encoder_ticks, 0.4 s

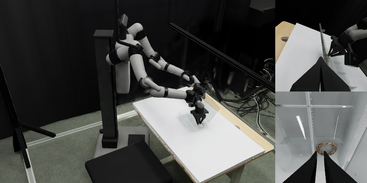R joints -31 49 -29 -80 -41 -14 -73, 555 -353 35, 8 -7 -99, 92 39 4, 14. L joints -22 -6 -27 -61 24 14 -47, 606 -181 119, 24 -97 -11, -87 -26 42, 0. Torso joints 560. Base. Camera 201 -1733 1220, -3 82 -56, 100 4 0
1694,2609,1715,1135,1581,1887,1216,14,1794,1980,1744,1351,2316,2203,1512,0,560,0,0,2048

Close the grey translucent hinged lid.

1644,2668,1712,1043,1658,1928,1143,30,1794,1980,1744,1351,2316,2203,1512,0,560,0,0,2048
